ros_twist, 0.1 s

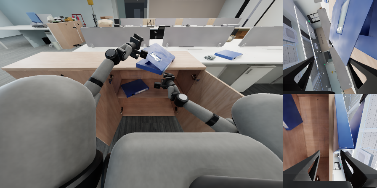R 593 -113 871, 97 23 1, -1 0 100, 59. L 698 64 1050, 82 -55 -16, 2 30 -95, 89. Base. Camera 63 59 1219, 70 0 -72, 0 -100 0

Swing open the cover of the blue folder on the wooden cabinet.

right_twist: {linear: {x: 0.000, y: 0.000, z: 0.000}, angular: {x: 0.00, y: 0.00, z: 0.00}}
right_gripper: {position: 0.060}
left_twist: {linear: {x: -0.027, y: -0.031, z: 0.072}, angular: {x: -0.02, y: -0.10, z: 0.00}}
left_gripper: {position: 0.089}
cmd_vel: {linear: {x: 0.000, y: 0.000}, angular: {z: 0.00}}
